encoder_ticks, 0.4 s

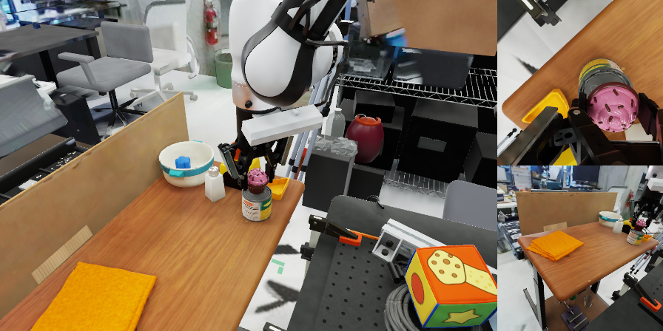R joints -21 15 8 -137 -7 151 32, 488 -110 89, -1 1 -100, 64 77 0, 52. Camera 254 422 507, 36 -76 -55, -90 -43 0
1807,2224,2137,491,1964,3764,2410,52

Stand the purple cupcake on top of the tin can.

1810,2233,2130,486,1948,3789,2410,12
